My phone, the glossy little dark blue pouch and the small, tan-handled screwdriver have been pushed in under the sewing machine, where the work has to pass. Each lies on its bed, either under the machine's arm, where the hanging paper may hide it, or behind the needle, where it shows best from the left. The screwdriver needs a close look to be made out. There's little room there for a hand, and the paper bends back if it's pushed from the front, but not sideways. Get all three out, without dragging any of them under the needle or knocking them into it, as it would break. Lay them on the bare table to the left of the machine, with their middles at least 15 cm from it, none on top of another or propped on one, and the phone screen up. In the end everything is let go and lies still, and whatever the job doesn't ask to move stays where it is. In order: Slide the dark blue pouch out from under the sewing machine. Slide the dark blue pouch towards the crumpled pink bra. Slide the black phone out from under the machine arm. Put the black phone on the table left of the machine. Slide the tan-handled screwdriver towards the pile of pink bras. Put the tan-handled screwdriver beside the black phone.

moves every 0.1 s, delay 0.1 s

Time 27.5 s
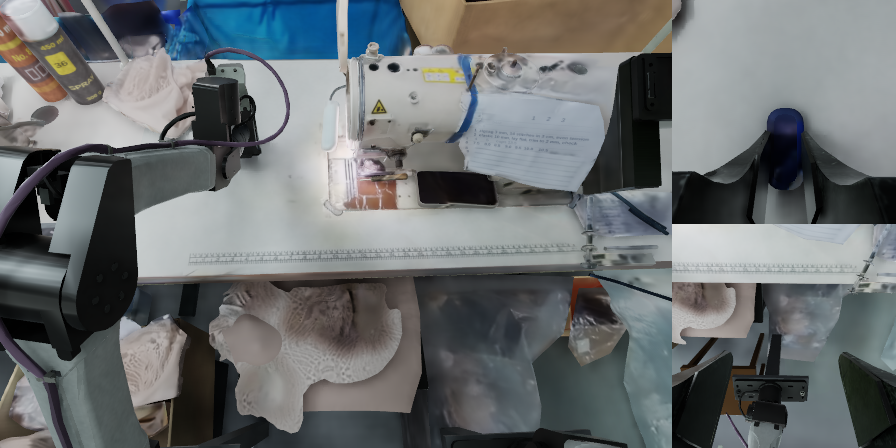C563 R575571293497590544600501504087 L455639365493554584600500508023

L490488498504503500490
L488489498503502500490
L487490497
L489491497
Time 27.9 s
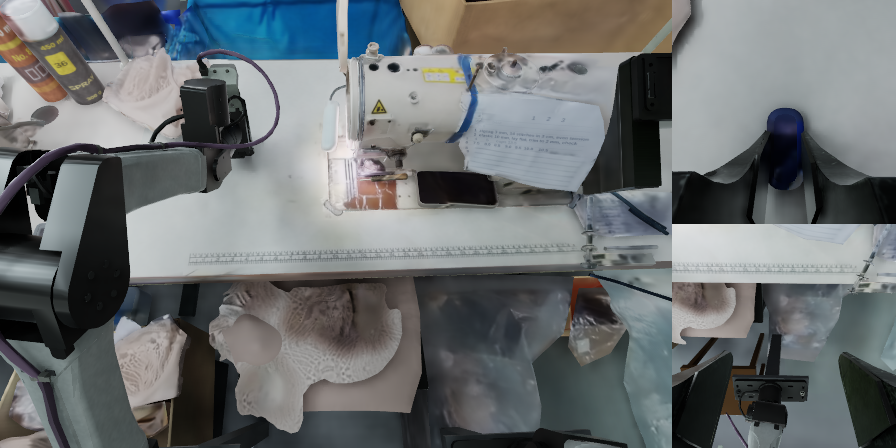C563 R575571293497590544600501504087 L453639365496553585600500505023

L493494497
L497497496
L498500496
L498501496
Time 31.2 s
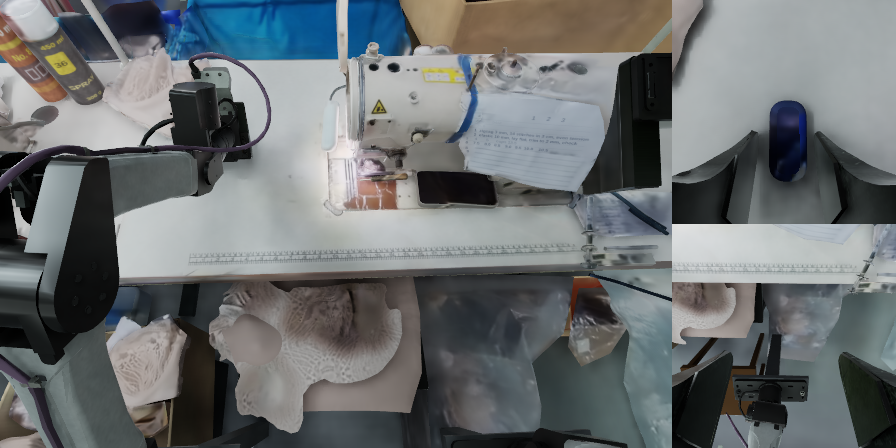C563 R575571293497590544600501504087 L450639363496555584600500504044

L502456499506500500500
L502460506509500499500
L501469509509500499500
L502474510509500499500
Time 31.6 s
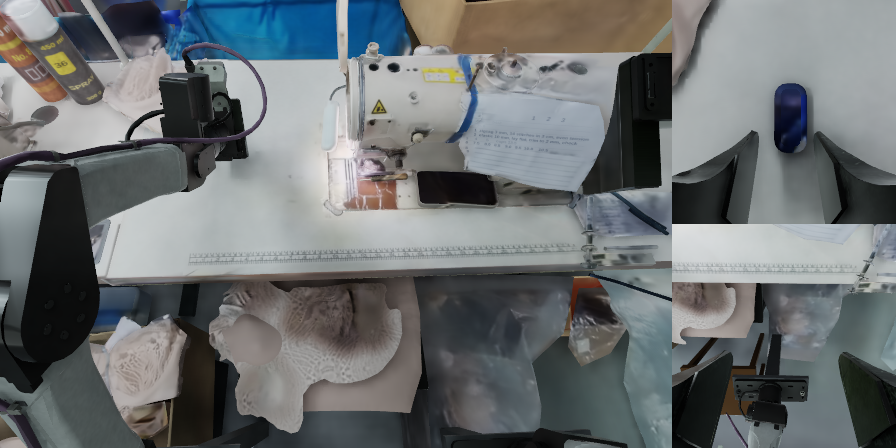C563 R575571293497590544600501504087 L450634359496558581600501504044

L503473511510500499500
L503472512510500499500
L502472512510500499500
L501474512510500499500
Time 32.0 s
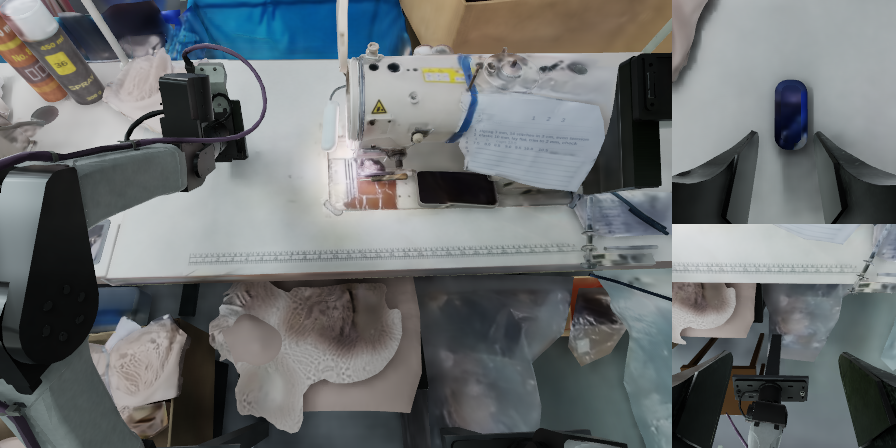C563 R575571293497590544600501504087 L450634358496559581600501504044

L501479511509499499500
L501488508506500500500
L501495505503500500500
L500499502
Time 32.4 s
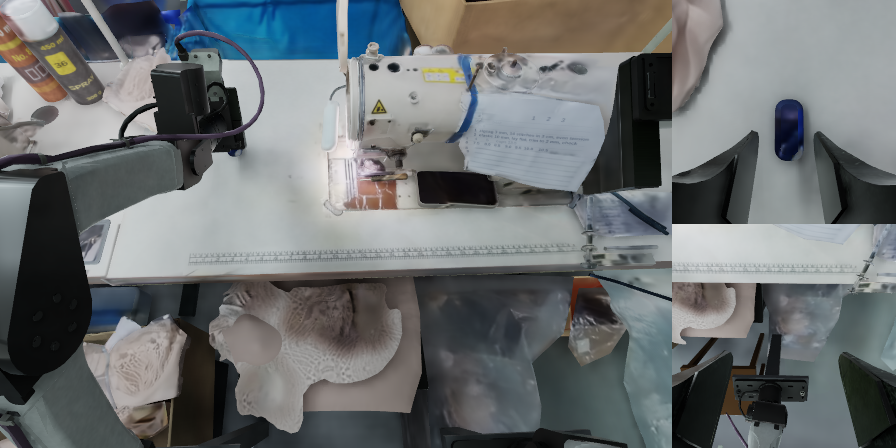C563 R575571293497590544600501504087 L450628361496552585600500504044

hold
hold
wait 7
R497506504502496497491 L496489494
R493513509505491495491 L492476487
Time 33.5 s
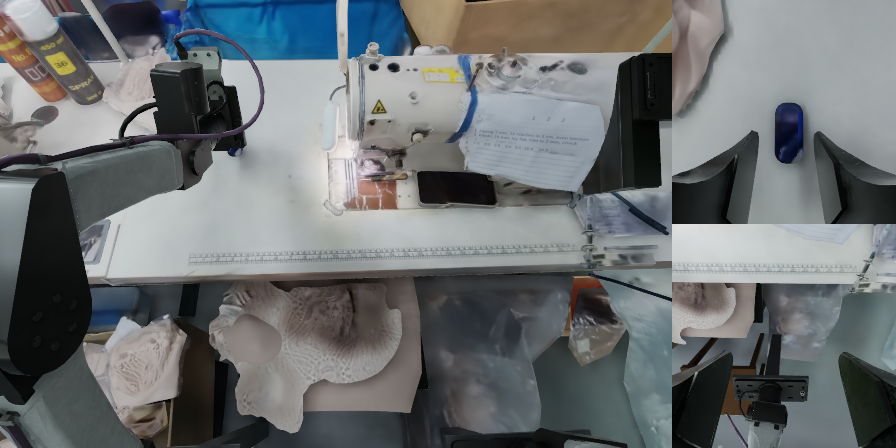C563 R575571293497590544600501504086 L450628361496551586600500504044

R492517512507488492494 L489465481499502500500
R490513516511485490490 L483464472498505500508
R492508519515485489491 L476475465496508501508
R493507520516485489494 L475490459493511501505
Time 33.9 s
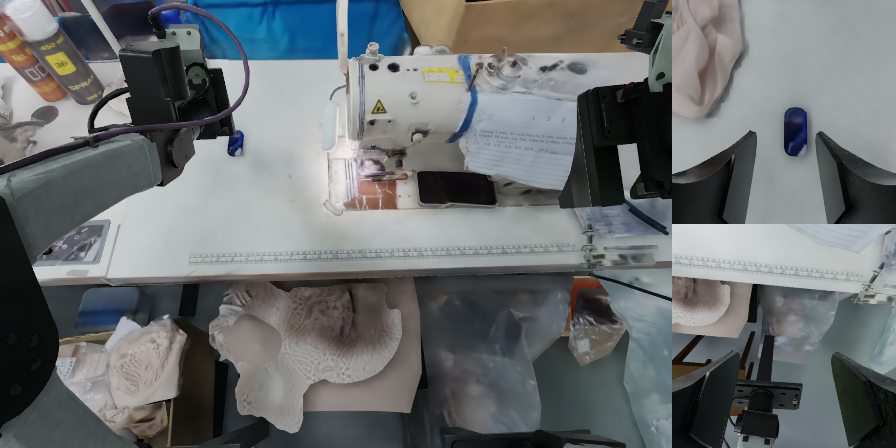C563 R572579295496590543599497514073 L446614358496547588600500505050

R494507521515485489491 L478500457491514501507
R493506522515485489491 L483501457491516501507
R493507523515484489495 L485498457492518500505
R493507522516484489491 L486495457493519500508
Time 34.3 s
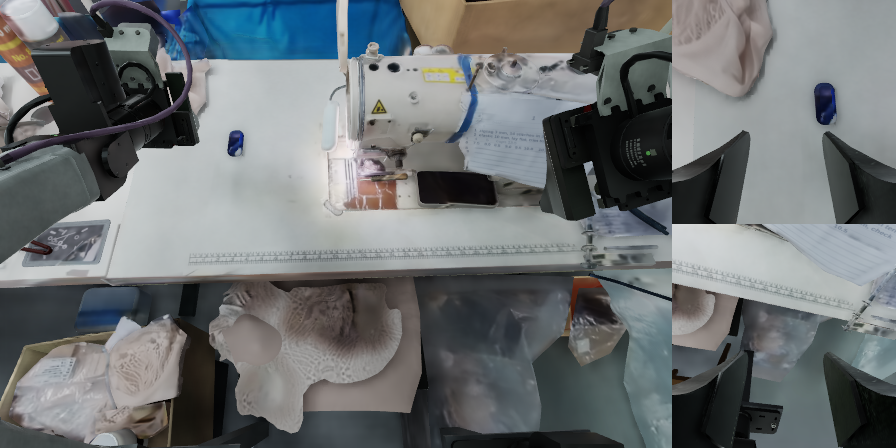C563 R569586298497587550595487528062 L435609348501549587600501498059

R493505522516484489491 L487495457493519500507
R492503522516484489494 L488497456492519500500
R491502523516484489491 L490498455492520499508
R492503523516484489491 L490499454492520498508
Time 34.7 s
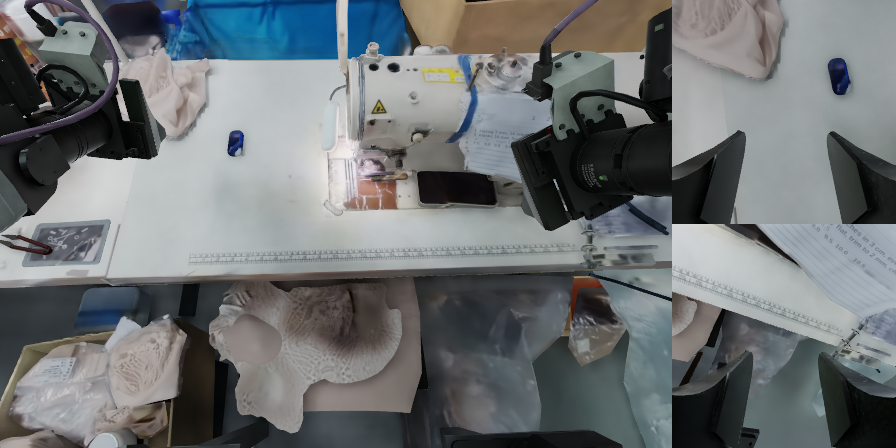C563 R567592302496583556588477541052 L425602338510551586599503487067

R492503522516484489495 L491498454492520498505
R492503522517485489491 L492495455493520498507
R490502522517484489492 L492490457494520497507
R490501523517484489495 L492484459496520497500
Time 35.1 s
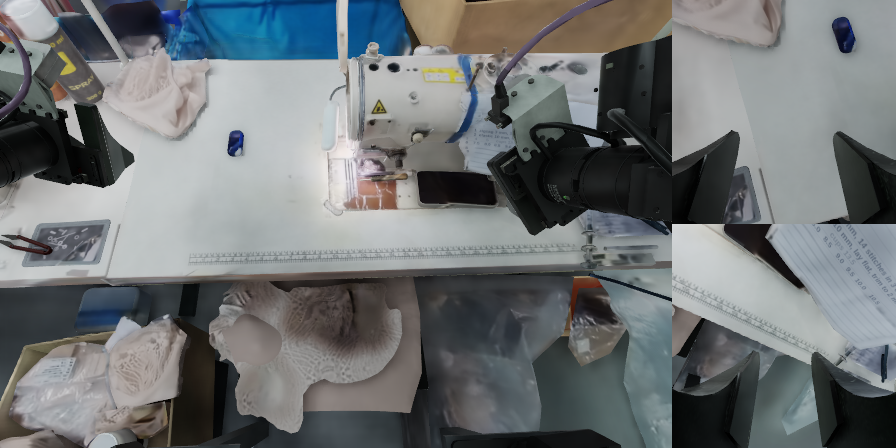C563 R564598305494579561579466551040 L416601326519555581597502476078

R490499524517484489491 L492482459497520497508
R490499524518484490491 L494483457496521497507
R489499523518484490494 L496484456496521496505
R487502524519482489491 L505492467496517494500
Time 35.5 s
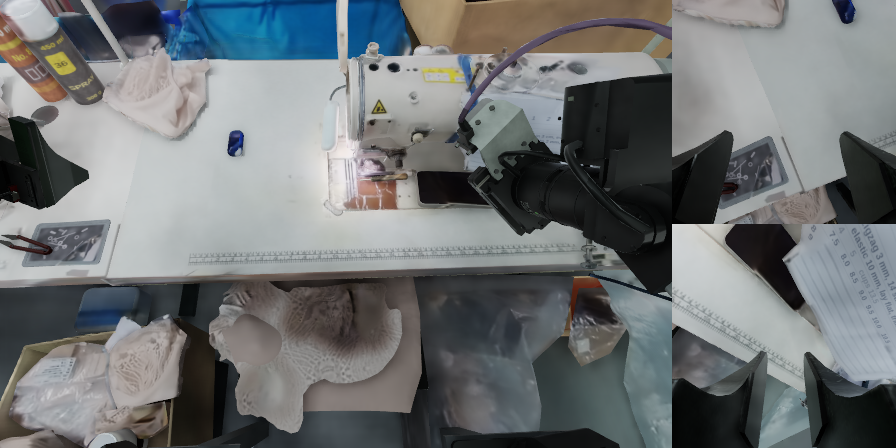C563 R562605309492575566567455559030 L406593316526557578593506465087

R484503527520479488491 L514505479495514492500
R482506529521477487487 L520514488494510490500
R480507531521476487491 L519513493495508490500
R477510532521475487490 L515510495496506491500
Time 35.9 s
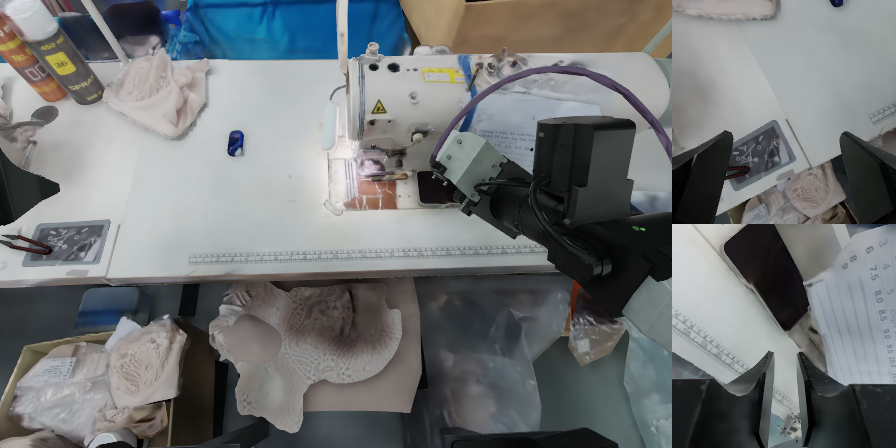C563 R560611313488568572550441564016 L404590310531558575590507457087

R475513533520474487494 L514509496496506491500
R475513532520473487495 L512507497497504492500
R475511531521473488500 L509504498498503494500
R479501525518479492500 L506500498499501496500
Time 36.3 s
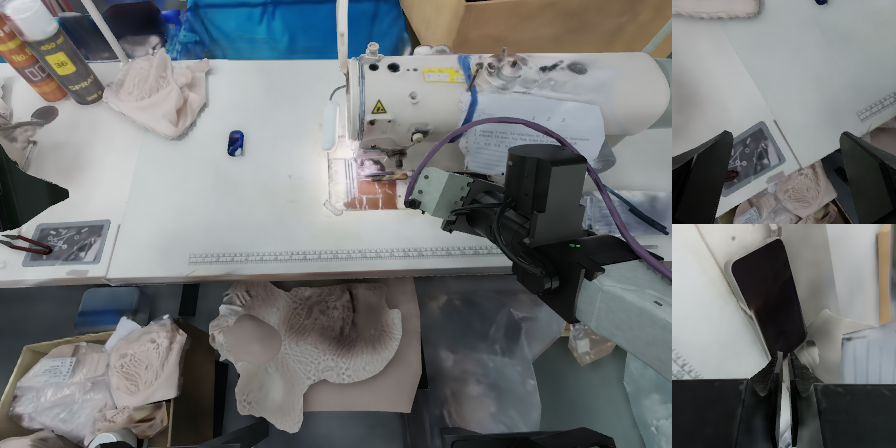C563 R556621320480563575527430566004 L407593309537558572589501454087

R480499522517481493496 L503500499
R482497521517482493500
R483503519515482493500
R487503513512486495500
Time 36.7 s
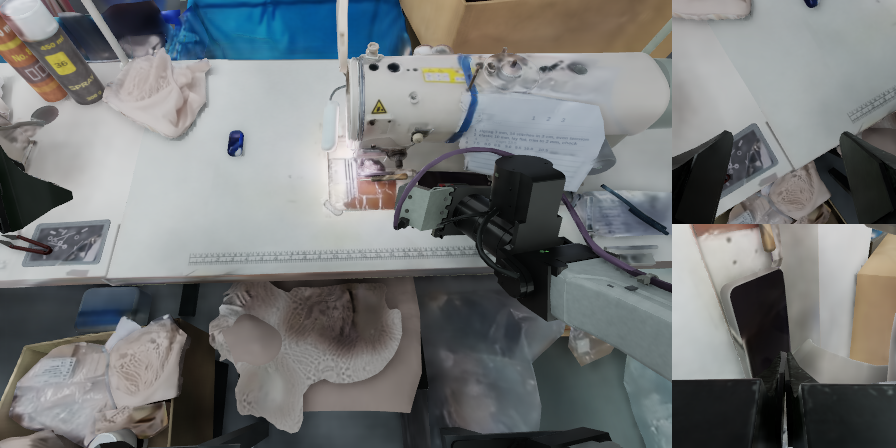C563 R552625325473557577510422561000 L408593308540557572588498453087

R488499512511488496500
R488497511511489496500
R490500510510489496500
R491503508509490496500
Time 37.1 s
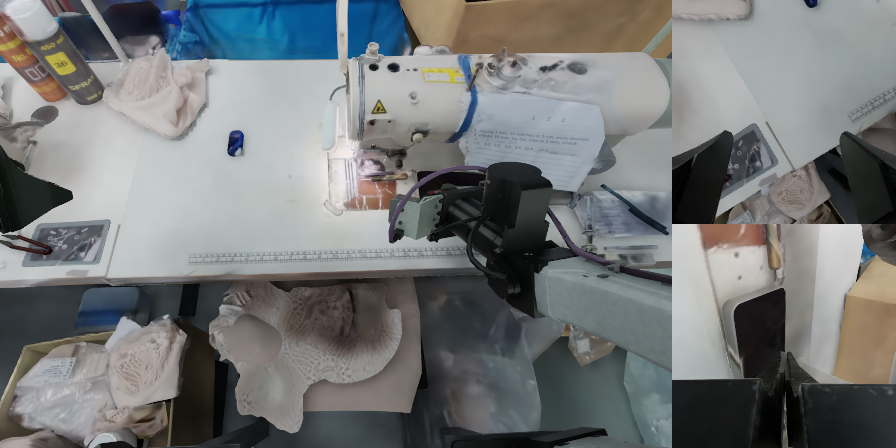C563 R549628327468554578499418557000 L408593308540557572588498453087

R492503507508490497500
R492501507508491497500
R493501507508491497500
R493499505507493498500
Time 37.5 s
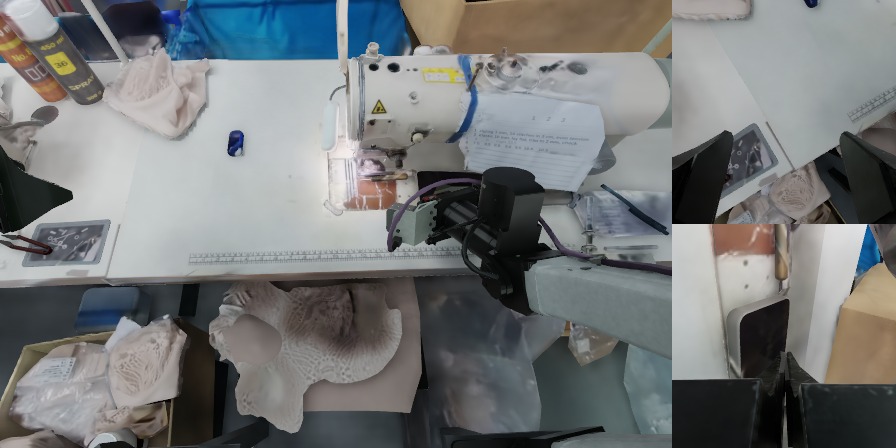C563 R548630329464553577492416554000 L408593308540557572588498453087

R495498504505495499500
R496497503505496500500
R496497502504496501500
R496498502503497501500
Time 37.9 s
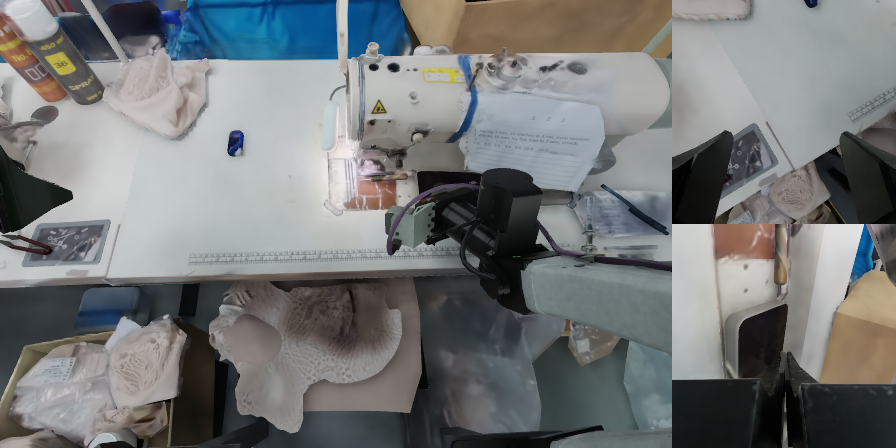C563 R547631329463551577489415551000 L408593308540557572588498453087

R497499501503497501500
R498499501502498500500
hold
hold
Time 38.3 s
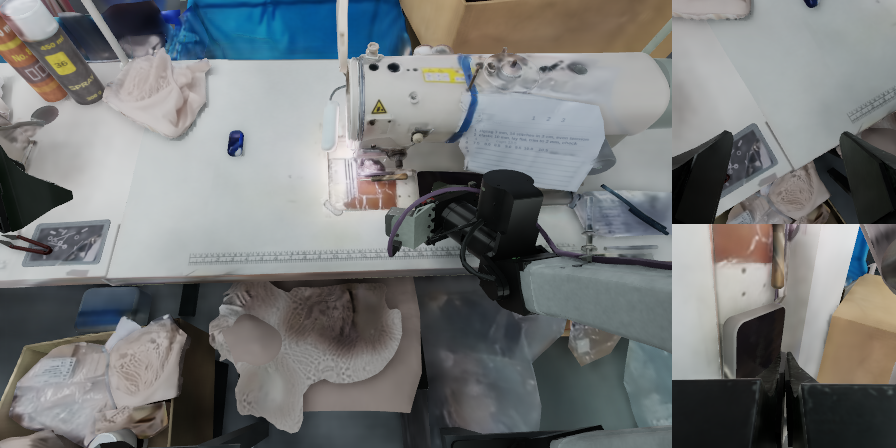C563 R547631330461550578489414550000 L408593308540557572588498453087

hold
hold
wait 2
R501506510
R501510521499500500500
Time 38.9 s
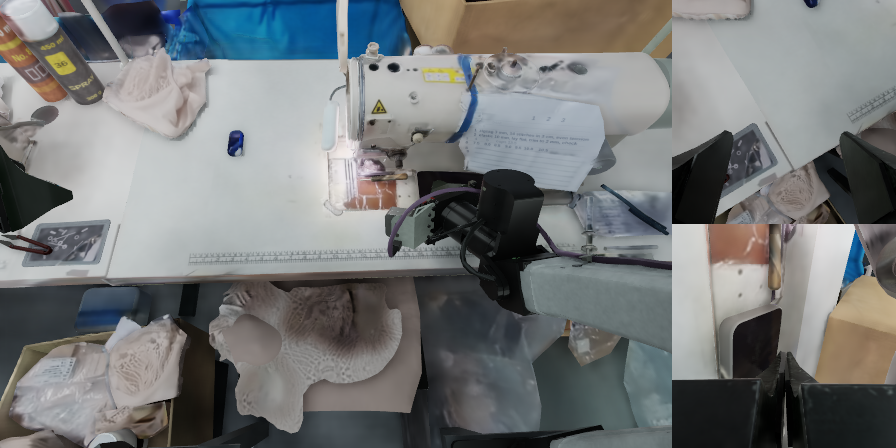C563 R546630330461549578488413549000 L408593308540557572588498453087

R500511531
R498501539502499500500
R497493530503499500500
R497492527503499500500
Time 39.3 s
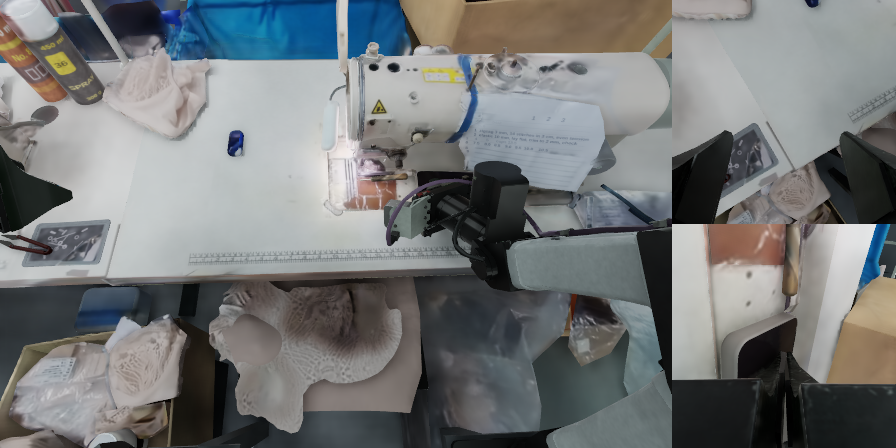C563 R547637337461552576488415552000 L408593309539557572588498453087

R497495524
R498499525
R499499517
R498502513
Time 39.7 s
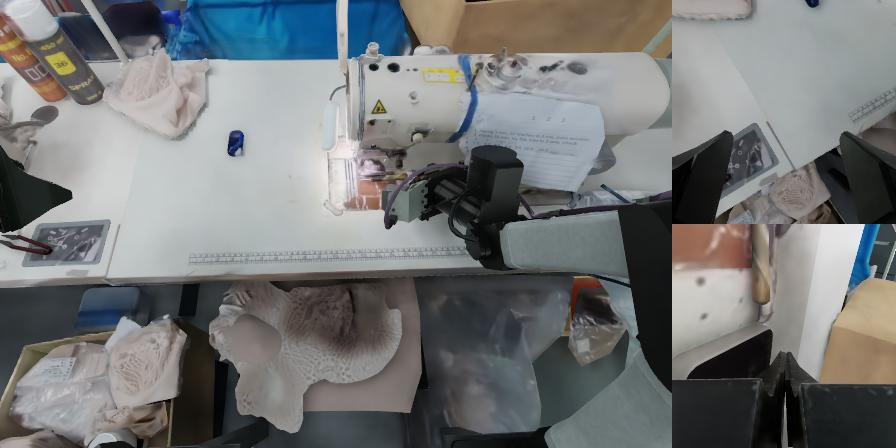C563 R547636344461550577488414549000 L408593309539557572588498453087

R498504511
R498505510
R498505508
R499503507
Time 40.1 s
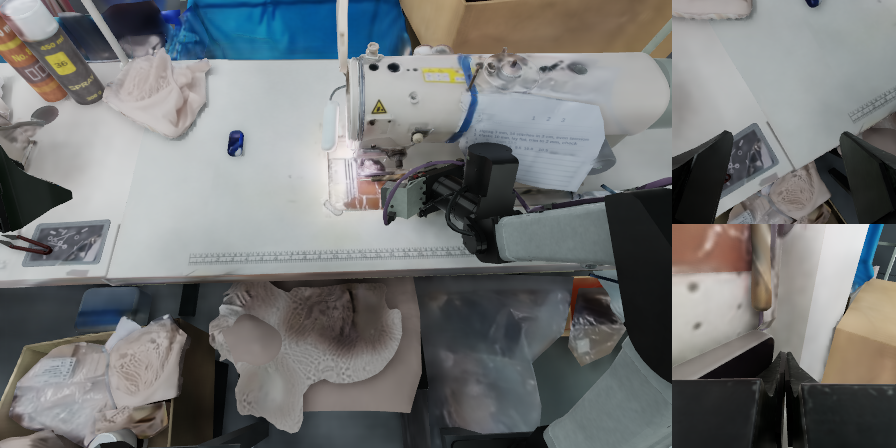C563 R547638346461551577488414550000 L408593309539557572588498453087

R499503508
R499506507
R499506506
R499506505
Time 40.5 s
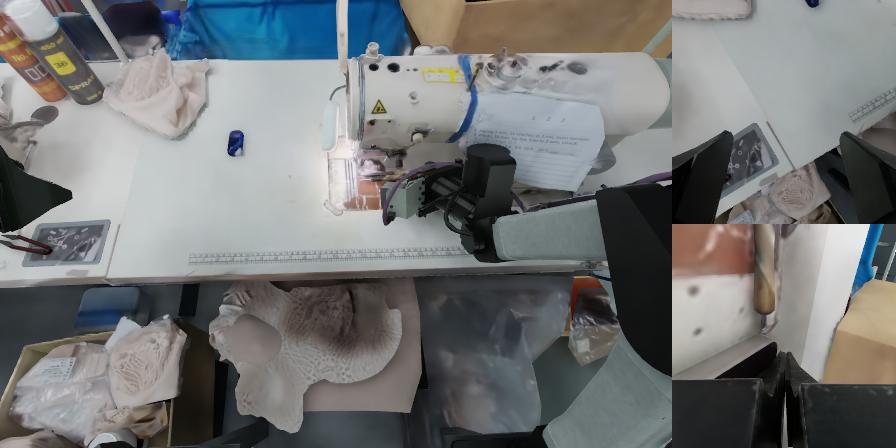C563 R547639347461550577488414549000 L408593309539557572588498453087

R499505503
R499505503
R499505502
R499505502
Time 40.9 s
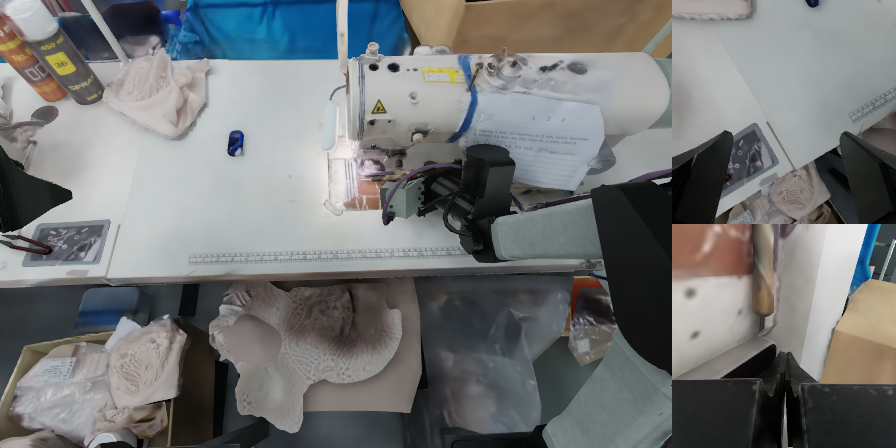C563 R547639347461549578487413548000 L408593309539557572588498453087

R499505501
R500504500
R500504499
R500504498
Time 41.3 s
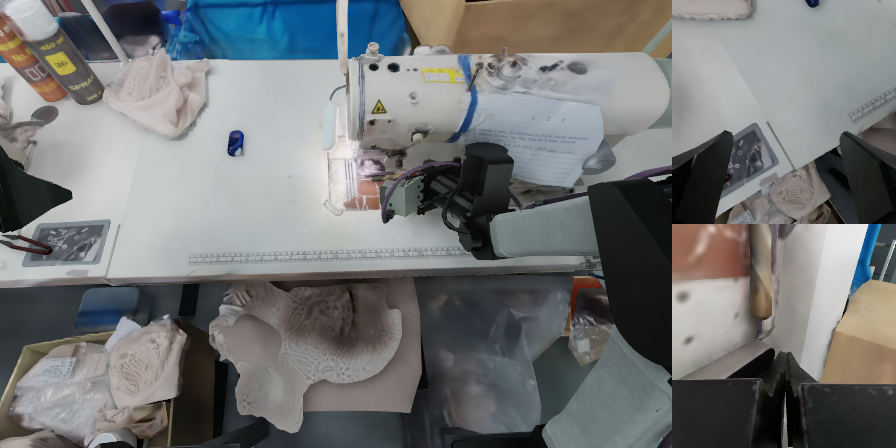C563 R547639348461549578487413548000 L408593309539557572588498453087

R500503498
R500503498
R500503498
R500503498
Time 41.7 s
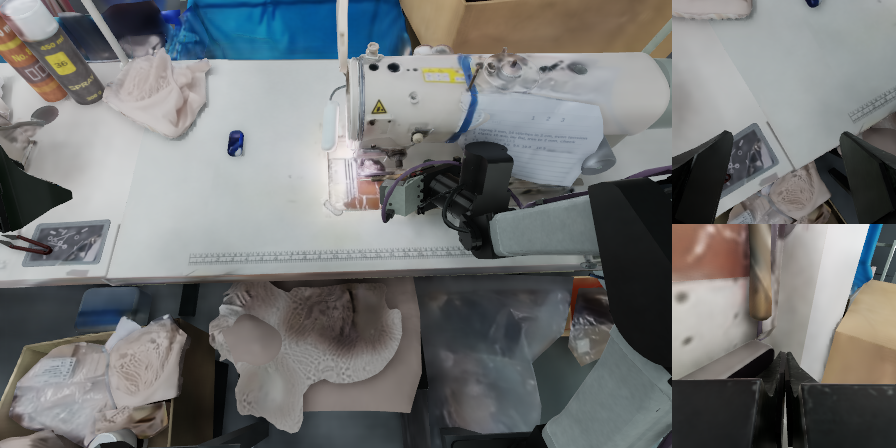C563 R547639348461549578487414549000 L408593309539557572588498453087

R500503498
R500503498
R500503498
R500504494
R499505490
R498505480
R497505471
R496505463
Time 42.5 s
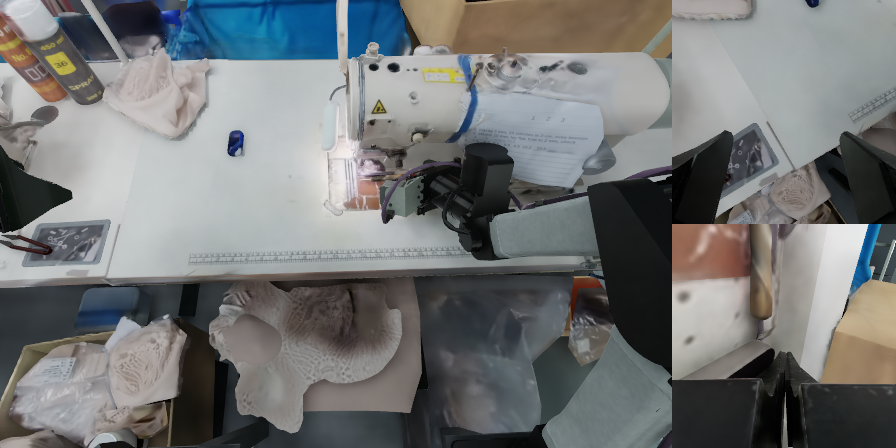C563 R547639348461548578488413548000 L408593309539557572588498453087

R493504459497501500500
R490505458497501500500
R489506457496501500500
R489507457496501500500
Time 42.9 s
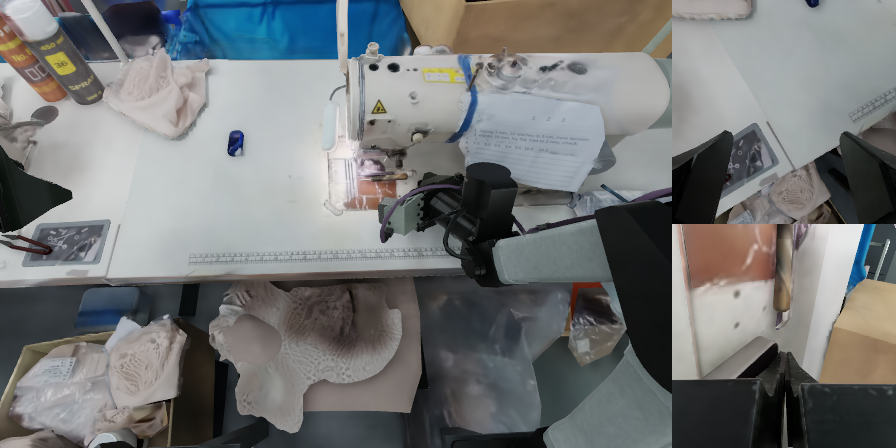C563 R545638339461547579488412546000 L408593309539557572588498453087

R489508457496501500500
R490509456495501500500
R491508457495501500500
R493508461495501500500
